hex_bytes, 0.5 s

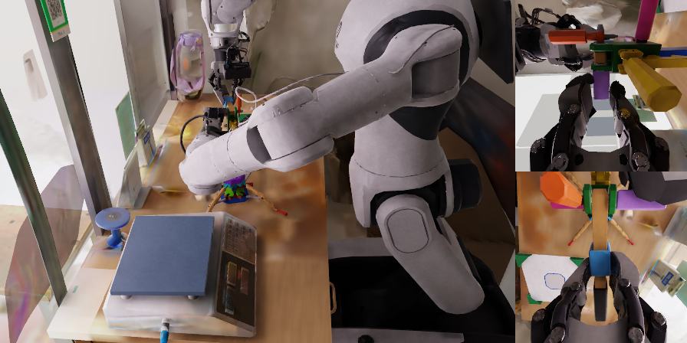R -83 553 1112, 4 95 -31, -98 -3 -22, 24. L -107 547 1026, 4 1 100, -2 100 -1, 19. Camera 825, 0 58 82, 100 0 0

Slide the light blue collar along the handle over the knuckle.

89780982F800800800EF9800800800800800800F78
